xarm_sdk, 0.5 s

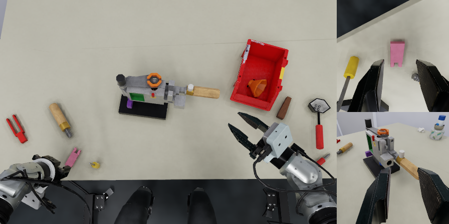R 298 -146 185, 61 78 -12, 79 -62 0, 31. L 179 273 47, 24 -9 -97, 38 92 1, 37. Camera 137 -6 823, 26 2 -97, 8 -100 0
right.set_servo_cartesian([298.2, -145.8, 184.6, -178.0, -82.9, 49.9])
right.set_gripper_position(320)
left.set_servo_cartesian([179.1, 273.5, 47.2, 179.3, 14.8, 157.4])
left.set_gripper_position(384)

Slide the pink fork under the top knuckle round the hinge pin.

right.set_servo_cartesian([298.1, -145.6, 184.6, -178.6, -83.0, 50.5])
left.set_servo_cartesian([180.3, 272.3, 42.3, 179.7, 15.1, 157.5])
left.set_gripper_position(382)
